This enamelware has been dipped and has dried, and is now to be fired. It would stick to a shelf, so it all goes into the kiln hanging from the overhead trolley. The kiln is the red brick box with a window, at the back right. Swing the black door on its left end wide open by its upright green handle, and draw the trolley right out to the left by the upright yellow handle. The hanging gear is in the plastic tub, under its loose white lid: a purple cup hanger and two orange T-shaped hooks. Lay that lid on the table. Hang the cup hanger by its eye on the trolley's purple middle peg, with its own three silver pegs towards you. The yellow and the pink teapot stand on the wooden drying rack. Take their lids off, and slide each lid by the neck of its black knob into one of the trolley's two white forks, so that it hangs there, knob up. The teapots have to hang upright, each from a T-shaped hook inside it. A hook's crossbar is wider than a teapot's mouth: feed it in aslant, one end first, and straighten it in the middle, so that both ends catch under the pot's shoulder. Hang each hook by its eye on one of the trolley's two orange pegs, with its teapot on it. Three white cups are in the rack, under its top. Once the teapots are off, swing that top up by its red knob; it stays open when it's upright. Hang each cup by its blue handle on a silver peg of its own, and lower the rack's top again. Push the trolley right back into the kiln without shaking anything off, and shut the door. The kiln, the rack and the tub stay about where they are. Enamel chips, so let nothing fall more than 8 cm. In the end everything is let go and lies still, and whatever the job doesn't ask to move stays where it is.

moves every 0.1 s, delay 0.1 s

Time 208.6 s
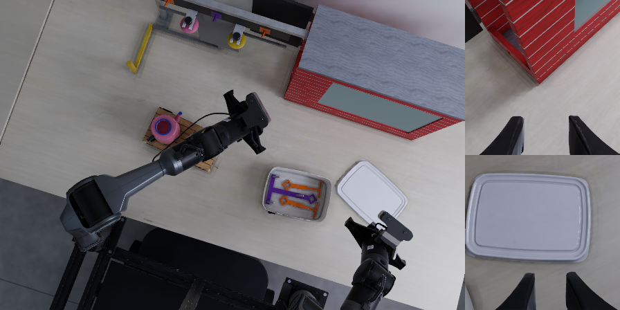C583 R593771236534585539576499435021 L523765302555574540542517411032

L534541429490525521500
L534540428490527519500
L533539428490528518500
L532538429490529516500
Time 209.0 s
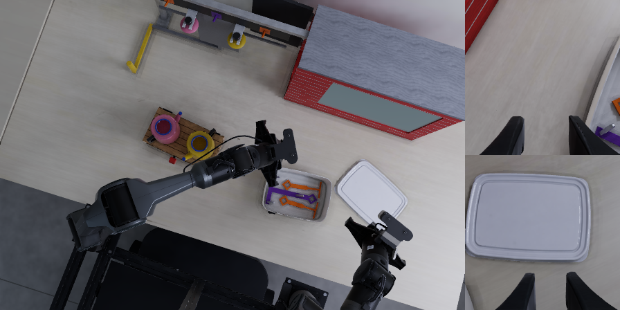C583 R593771236534585539576499435021 L536777280546587516511513401032

L530537430490529514500
L523530443491525510500
L516523455493520507500
L507513473495511504500
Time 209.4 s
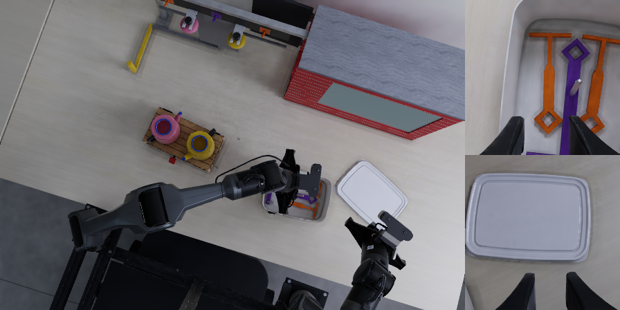C583 R593771236534585539576499435021 L546788261537593496481503402032

L502505486497506503500
L499501493499502502500
L499500495
L498501496
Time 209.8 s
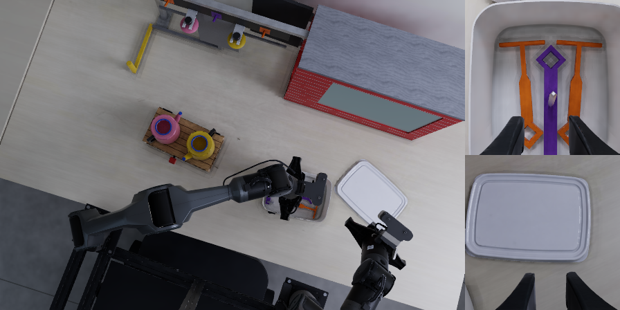C583 R593771236534585539576499435021 L547789259535593493477501403032

L498501496
L498501497
L499501497
L500501498
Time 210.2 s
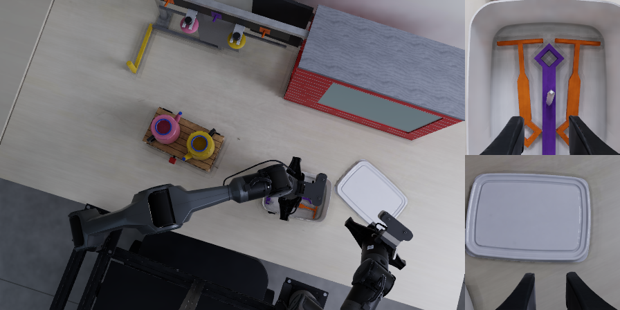C583 R593771236534585539576499435021 L546789259534594492477501403032

hold
hold
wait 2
L504510498
L508520496499499500500
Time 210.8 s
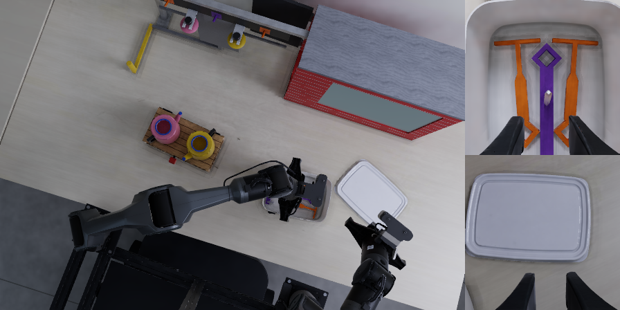C583 R593771236534585539576499435021 L546790258534594492477500403032

L510526495
L512526496
L513522498
L514519499500498497500
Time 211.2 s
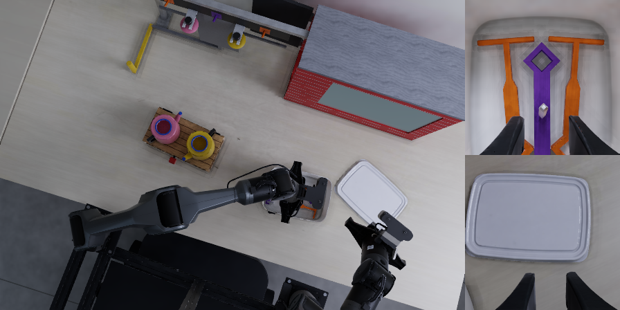C583 R593771236534585539576499435021 L548799257531595492476499403032

L510510500500498497500
L507503500500498497500
L505499500
L505498501
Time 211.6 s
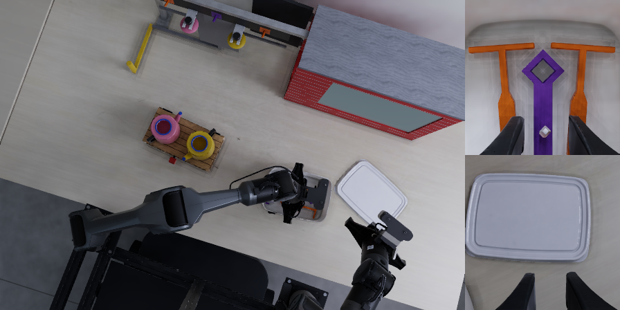C583 R593771236534585539576499435021 L550803256532594492477500403032

L504498501
L503498501
L503498500
L502499500
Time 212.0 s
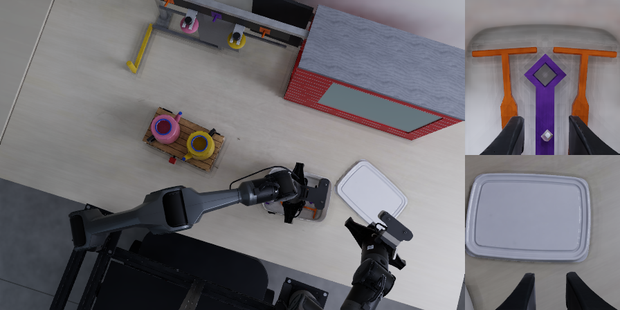C583 R593771236534585539576499435021 L551803257534594492478500403032

hold
hold
hold
hold
L500500500500500501469
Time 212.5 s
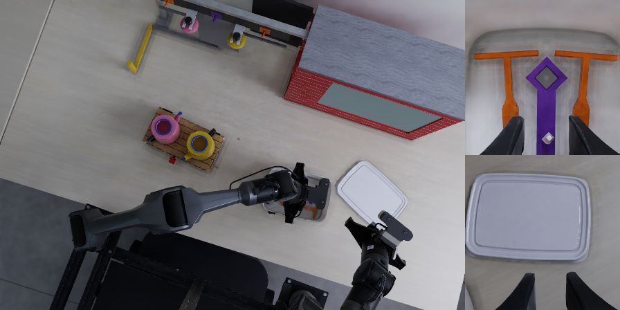C583 R593771236534585539576499435021 L551803257534594492478500402032

L500500500500500501469
L499500500500501500484
L498501499
L498501500
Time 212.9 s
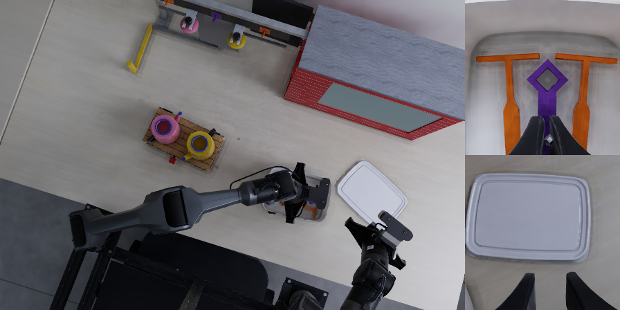C583 R593771236534585539576499435021 L551802257535593492478500402006

L498501500
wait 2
L497488502
L496476504500499501496
L495457504501499497496
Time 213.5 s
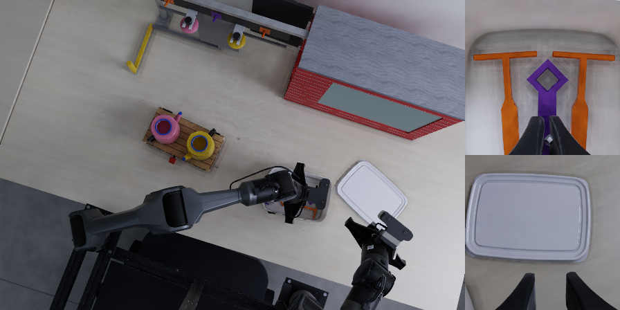C583 R593771236534585539576499435021 L550802256533594492477500403006

L496440504502499492496
R494503505495491499500 L490436516502493487496
R487506510490482498500 L482441528502488484496
R479510514484471496500 L473455545501480481496
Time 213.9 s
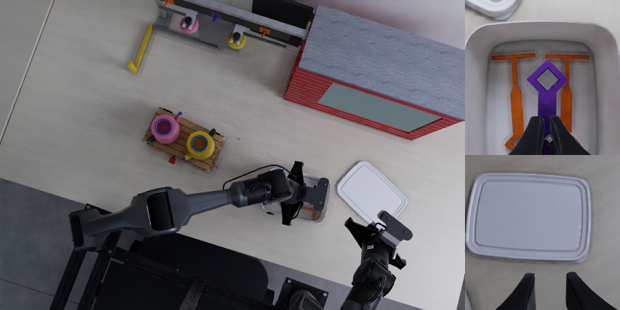C583 R592771238533586539580497440021 L546783258541591494480502402006

R475513516480464495500 L468465557501475479496
R473515516479461494500 L463468565503471475496
R473515516479460493500 L461468569505469473496
R473515516479460493500 L460465570508468471496
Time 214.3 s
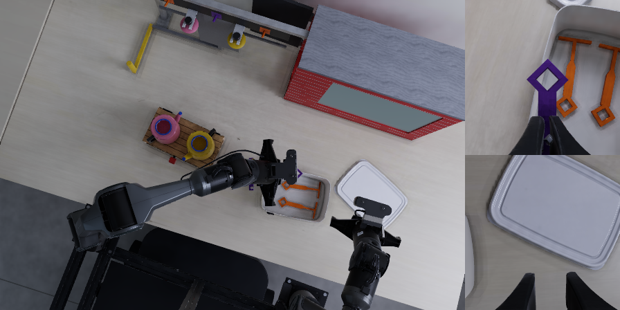C583 R583775244523592532596482480021 L531775276559580511510506401006

R473515516479460493500 L459463571510468470496
R473515516479460493500 L458462571512468469496
R473515515479460493500 L456462571514469470496
R474515515479460492500 L455461572516469470496
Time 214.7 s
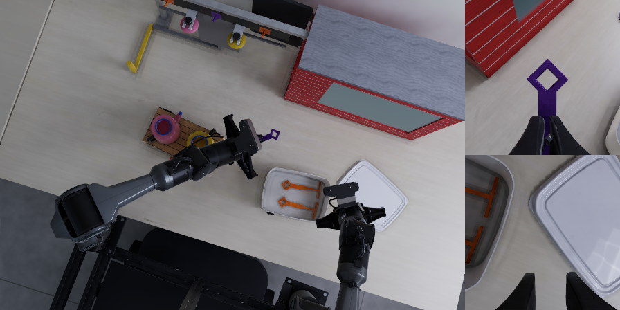C583 R574779250519596520593476528021 L516767297570557542546508412006

R474514515479460492500 L453461572518470471496
R474514515480460492500 L452460571520470472496
R474515514480460491500 L450459569522471473496
R473515514479460491500 L450461568524471475496
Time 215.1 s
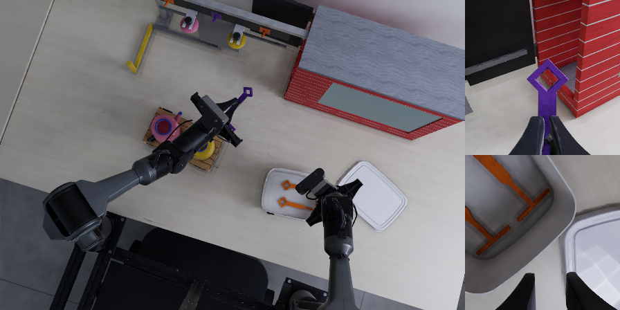C583 R565784256521597510568479570021 L500757319563526573574506433006

R473515514479460490500 L449465567525471476496
R475517514479461490500 L460473560523477481496
R476519514480462490500 L471477554521483484496
R489524508485474493500 L487483544516491489496
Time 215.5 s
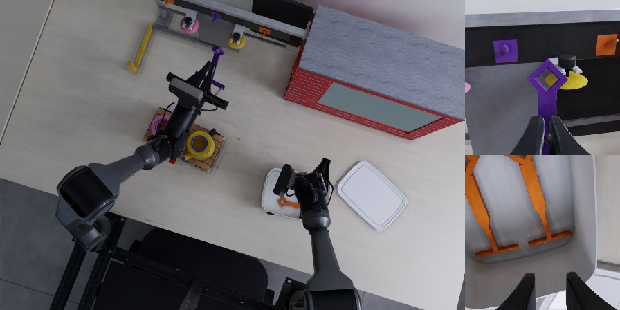C583 R555789261529596500529491595021 L487752340542497591591502458006

R500528502491485496500 L497488536512497492496
R505521498495494498500 L502490521509500495496
R504513497497497499500 L503491509506501497496
R502507497 L502490503505501498496
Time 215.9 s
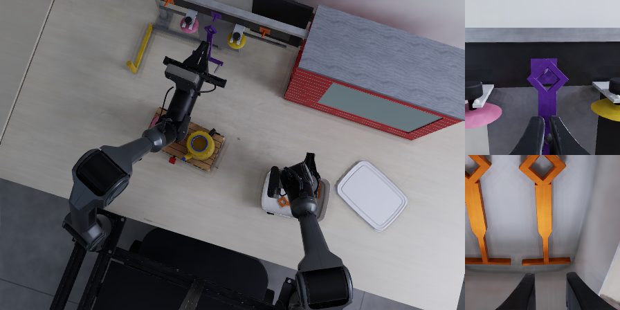C583 R555795263531595498517496599021 L485752349538489592593501462006

R502505495 L502489501504501498496
R502505495 L502489501504501498496
R502505495 L502489501504501498496
R501505496 L502491501504501498496
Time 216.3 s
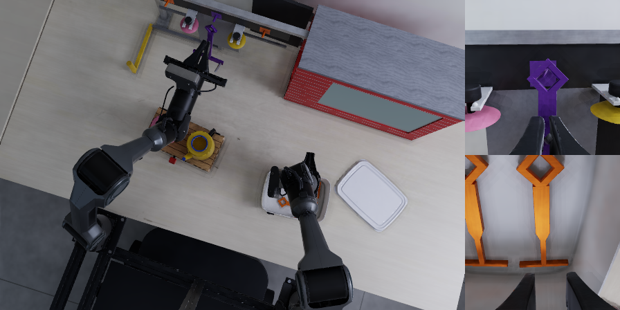C583 R555795262532595497516497599021 L486751349538487591592501461006

R501503497 L500494501
R500502499 L499498501
hold
hold
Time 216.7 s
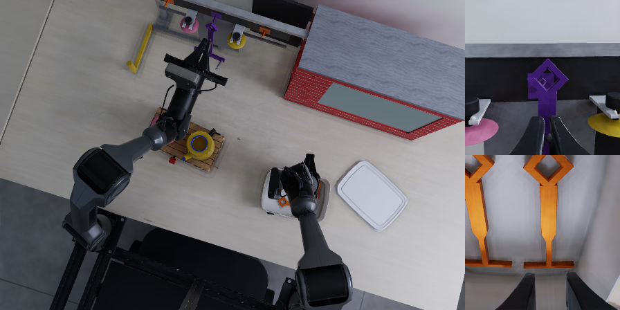C583 R555796262532595496516499599021 L486749349539484591592501461006

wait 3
R502509500 L502500504
R504518500 L503501508500499499496
R506522499 L504503511
R507521499 L504505511500499499496
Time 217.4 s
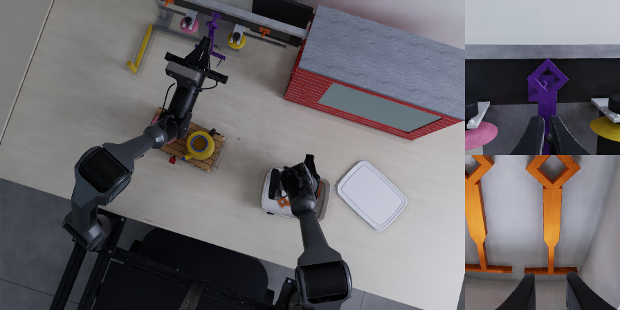C583 R556800261532595496514500599021 L487749351538483591592500461006

R505516500 L503506512
R505512500 L503506512500499500496
R504510500 L503506511500499500496
R503509500 L503507511500499500496
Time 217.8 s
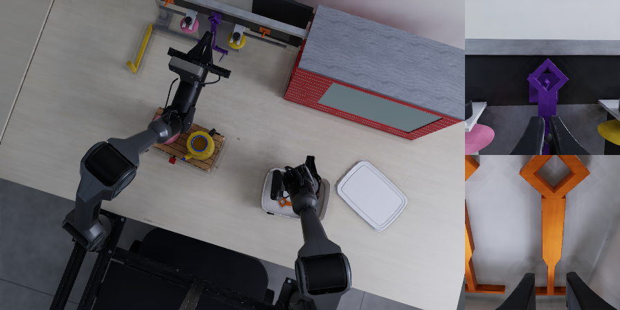C583 R558805261532595496514499599021 L488751355537482591593500462006

R502506500 L503507509
R501503500 L503507508
L502505505
L501502502
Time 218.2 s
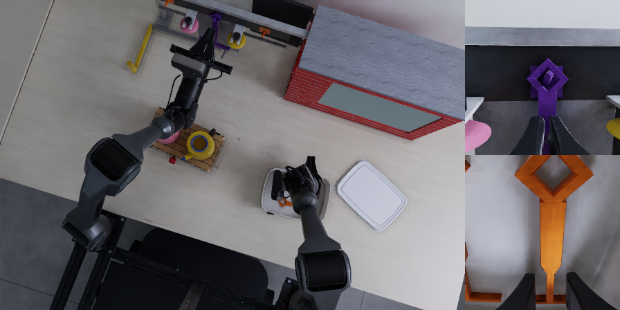C583 R558807261532595496514499599021 L489753357536481591593500463006

L501502502
L501502502
L501502502
L501502502
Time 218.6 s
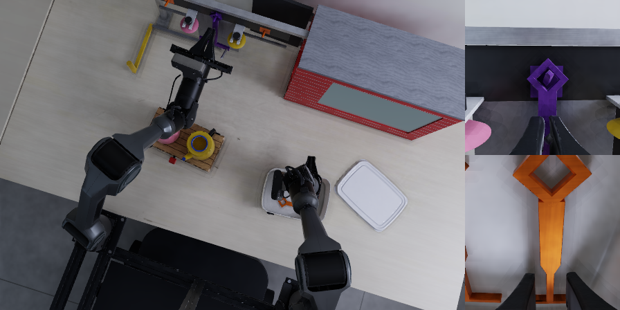C583 R558807261532595496515499599021 L489753357536481591593500463006

L501502502
L501502501
L501502501
L501502501
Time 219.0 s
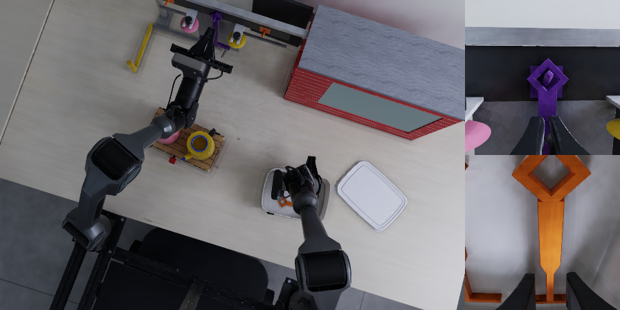C583 R558807261532595496515499599021 L489753358536481591593499463006

L500502500
L500502500
L500502500
L500502500
R500500499500500500479 L500502500499499500522
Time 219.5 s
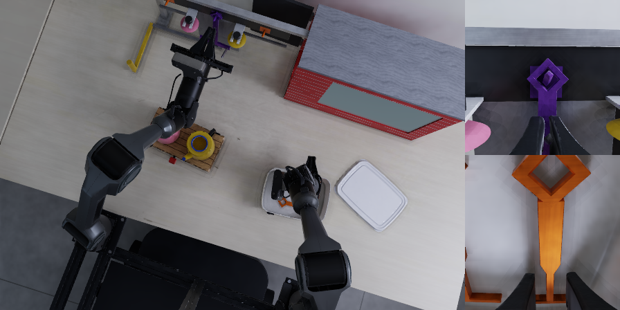C583 R558807261532595496515499599021 L489753358536481591593499463006

R500500499500500500479 L500502500500499500522
R500500500500500500491 L499501499500499500514
hold
hold
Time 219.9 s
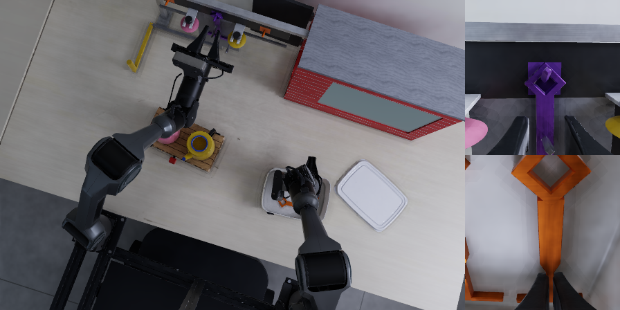C583 R558807261532595496515499599004 L489753358537482591593500463026

hold
hold
hold
hold
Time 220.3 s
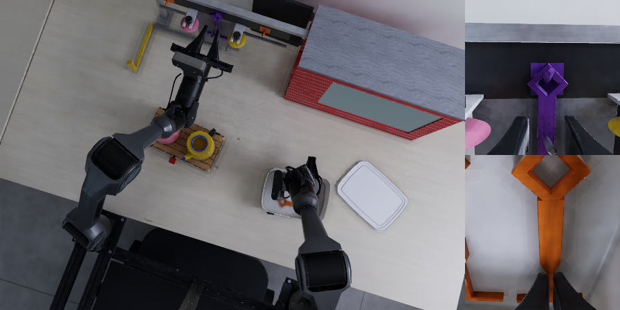C583 R558807261532595496515499599004 L489753358536482592593499463026

R500488500 L497497487496501501500
R500476500 L494494475491501503500
R498457500502498500497 L492492463489503506500
R495442501503497500497 L493490456489505509500
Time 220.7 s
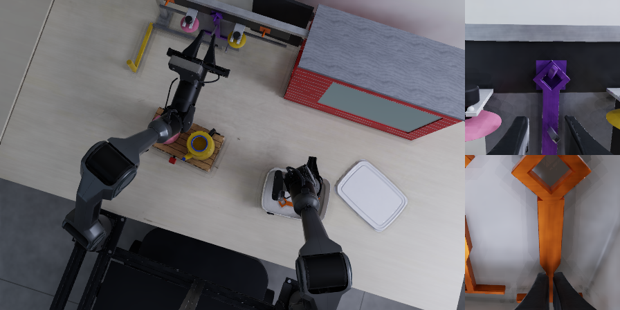C583 R559804261533594496515499599004 L486752354536487593593500464026

R484442501514490500497 L496494439494512516500
R474448501524484500497 L500497425499519522500
R464459501532479503497 L504498415505525525500
R461467503537477506497 L508497410509529525500
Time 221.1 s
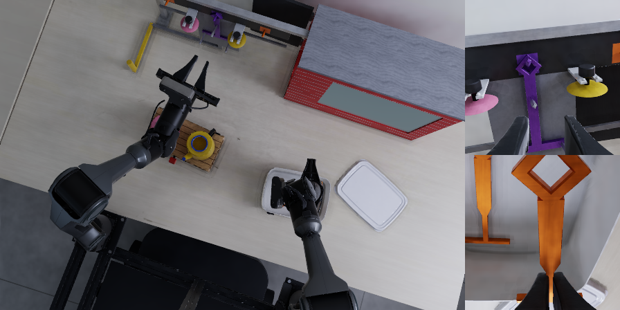C583 R553786260531593520501479598004 L483749330551501586585516449026

R459470505538477511497 L508497408513530524500
R456469505538477515497 L507498408515531522500
R453466505536477520497 L506498408518531520500
R451463504535477523497 L505499408520531519500
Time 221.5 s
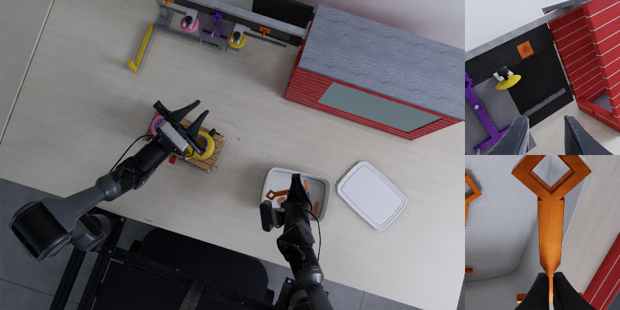C583 R541778259509579561485441579004 L484746300577504564556544430026

R447460502531477526497 L504499407523532517500
R444458500527476529497 L503500407525532515500
R442457499521474531497 L502501409527532513500
R441456497515472532497 L501501412528532511500
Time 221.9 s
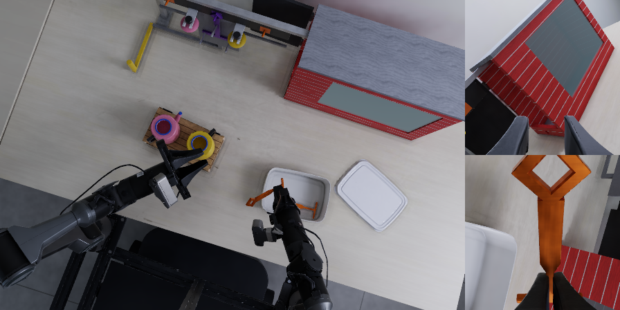C583 R525767260470553579490416553004 L485744269594503533521570432026

R440457494507469532497 L500502430524526509500
R441459493502467531497 L499503446519521507500
R451463494498470525497 L499504470511512505500
R460467495497473520497 L500504486505505503500
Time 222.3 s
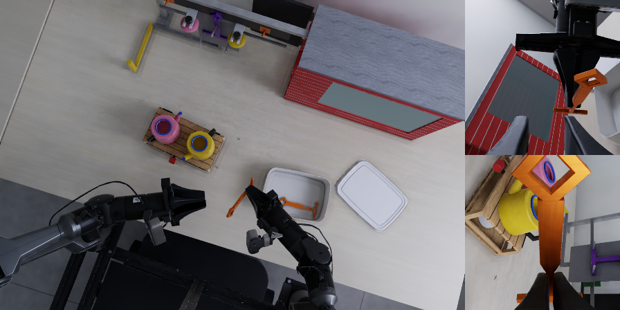C583 R507756258430533563502413549004 L486743250600504508500585448026

R477477497498483512497 L500504495
R489486499500492506497 L500504499
R496491501501497503497 L499503501
R498492503 L499503501
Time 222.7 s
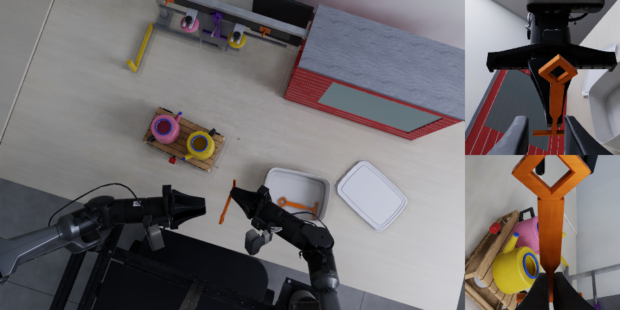C583 R502752256419528552503415552004 L486743248600505506499586450026

R498492503 L500503501
R499492503
R499494503
R499496502
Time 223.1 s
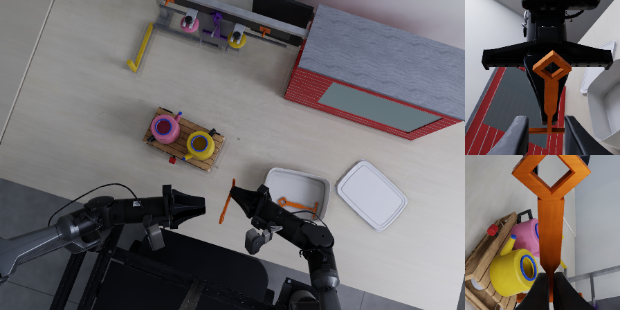C583 R501751257418527551504414551004 L486744249600506507498586449026

R500497501
hold
hold
hold
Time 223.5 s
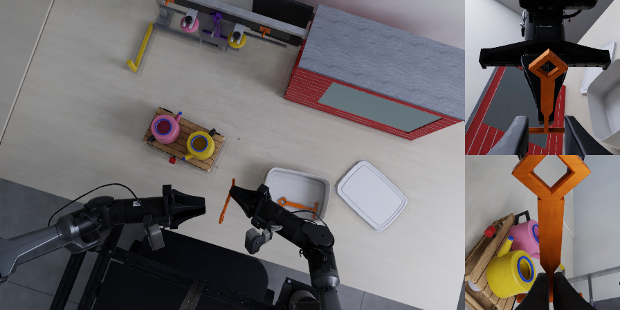C583 R501751257418527551504414551004 L486744249600506507498586449026

hold
L510501500499500501505
L520502500499500501505
L525499501
L527498503
L524497503
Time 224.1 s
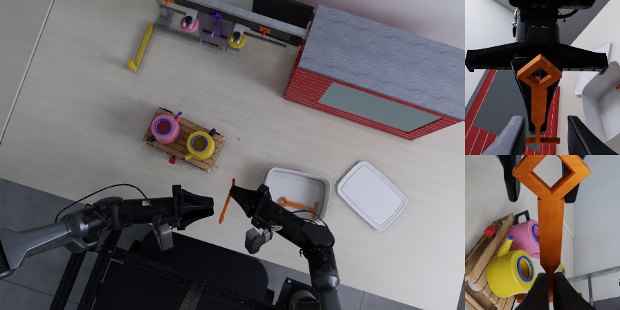C583 R501751257418526551504414551004 L492746248599509507496585447030

L522495502502499497500
L515494501502499497500
L508492500502500497500
L504491500502500497500
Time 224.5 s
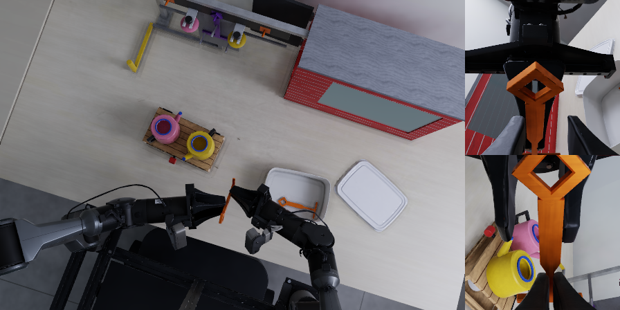C583 R501751257418526551504414551004 L497747249599510508496585448030

L503492500501501497500
L502493500501501497500
L502493500501501497500
L502494499
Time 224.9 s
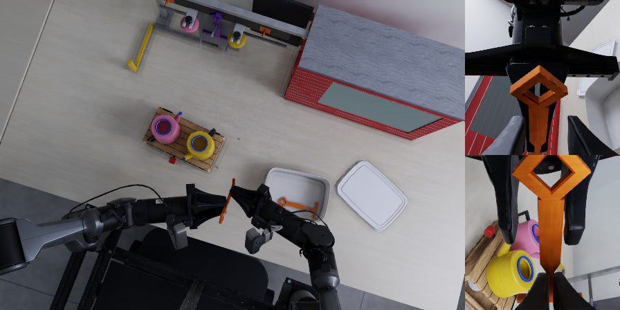C583 R501751257418526551504414551004 L498746249599508508497585448030

L501496499
L500498500
hold
hold
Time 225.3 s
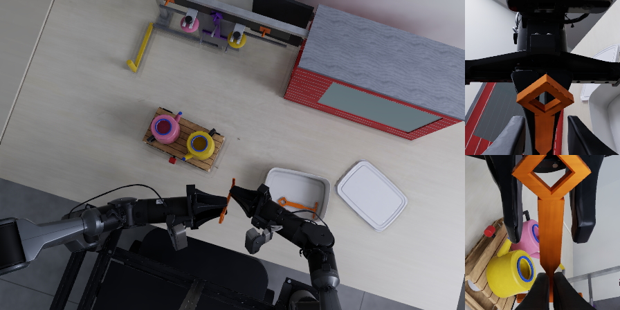C583 R501751257418526551504414551004 L498745248600507507497586449030

hold
L500500500500500500470
L500500500500500500470
L500500500500500500485
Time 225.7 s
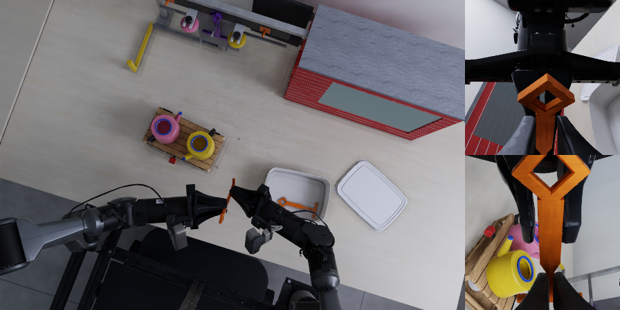C583 R501751257418527551504414551004 L498745249600507507498586449014

L500501500500500501490
L500501499500500501490
L500501499500500501490
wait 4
R499500500500500500516
R500500500500500500516
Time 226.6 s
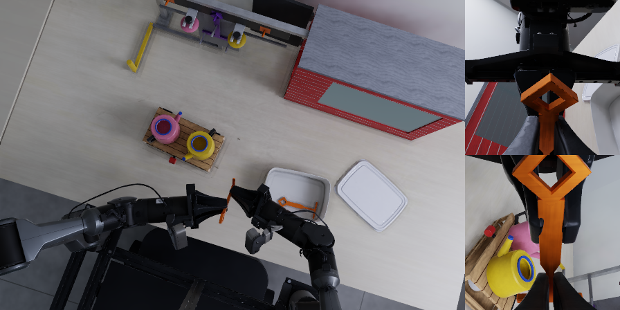C583 R501751257418526551504414551006 L498745249600507507498586449011

R500500500500500500512
hold
L500498499
L500498499
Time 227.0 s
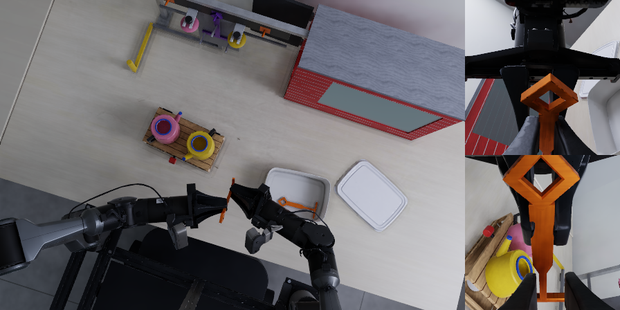C583 R501750257418526552505414551019 L498746249599509507496586449011

L500498500
R511499493500502499500 L500498500
R522497487501504498500
R532510486502515492500
R535525488503525487500
R540537493500531482500 L487500502499498500490
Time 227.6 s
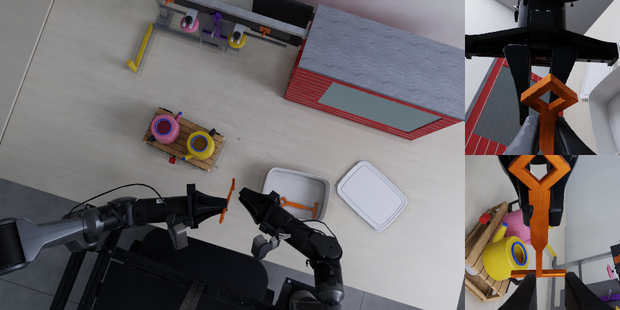C583 R509750253427528562507412547019 L498745249599508507497586449011

R543542498498532478500 L473500504499497500490
R545542499493530477500 L458509522491486504490
R546543498488528476500 L450520540484476508490
R546543496481526475500 L446528553477468510490
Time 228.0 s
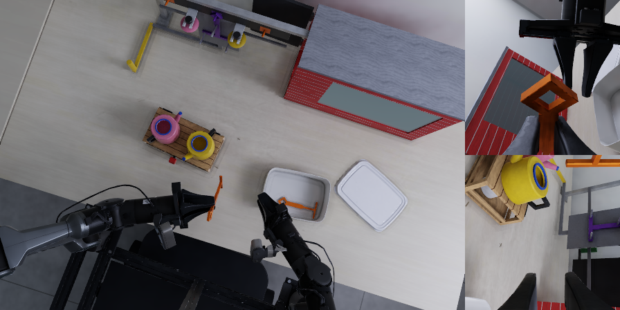C583 R521763253460544580501413549019 L487745254598508518503583444011

R546542494476525475500 L444531559473464509490
R543539493470523475500 L445531557471464506490
R539537492466522476500 L446530554470464505490
R535535490463522479500 L455525543473470503490
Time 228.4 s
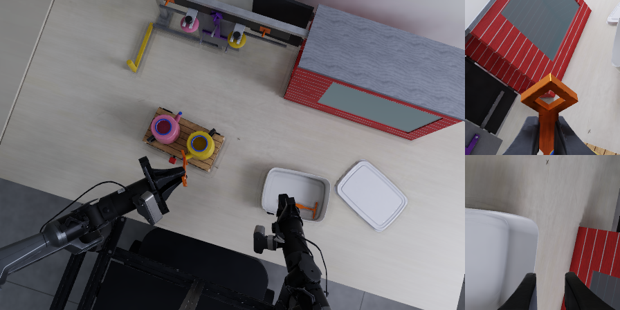C583 R533773253492568573498427568019 L471752271585522548522567429011

R534532490462522481500 L463521534477475502490
R531529489461522484500 L479511520486485501490
R529527488460522487500 L490505509494493501490
R529527487461522491500 L496502503
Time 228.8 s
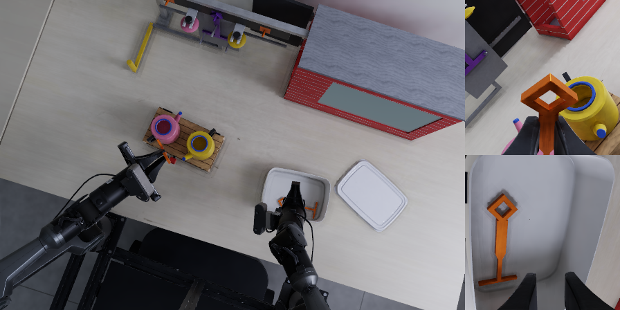C583 R542783252522590537508461592019 L460758281570536562542550424011

R529527486461522494500 L498501501
R524529486472515496500
R519530487482508498500
R512521489491502499500
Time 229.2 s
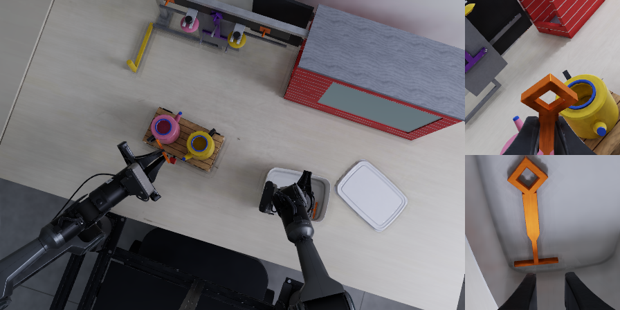C583 R551793250531595496529495595019 L460758281569537562542549424011

R507511493495500499500
R504505493496499499500
R504504493496499499500
R504504493496499499500
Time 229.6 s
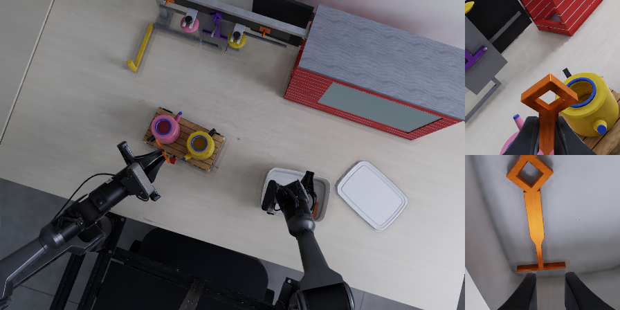C583 R551795250530595495530496595019 L459758281569537562542550424011

R504503493496499499500
R503503494497499499500
R502502495
R502501496
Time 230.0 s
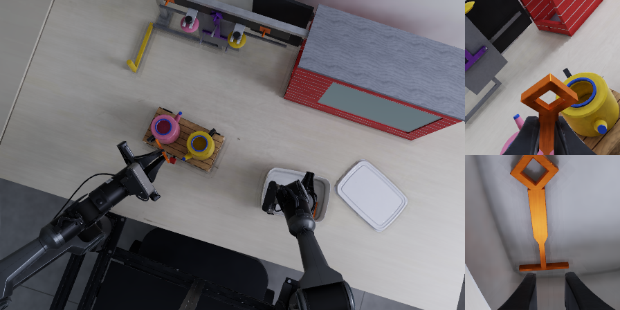C583 R552796249531595493529498596019 L459758281569537562542550424011

R501500497
R501499498
hold
hold
